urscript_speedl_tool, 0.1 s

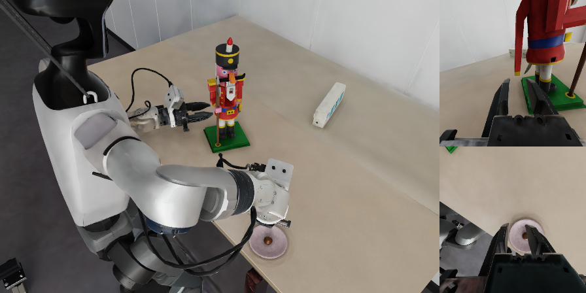R 90 568 396, 5 90 43, 95 10 -31, 30. L -35 559 743, 96 1 27, 26 21 -94, 27. Camera 624, 0 69 73, 100 0 0

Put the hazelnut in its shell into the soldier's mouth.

speedl(in_tool([-0.046, 0.019, -0.032, -0.18, -0.21, 0.06]), a=5) # right
rq_move(158) # right
speedl(in_tool([0.005, -0.001, 0.004, 0.01, 0.03, 0.01]), a=5) # left
rq_move(164) # left
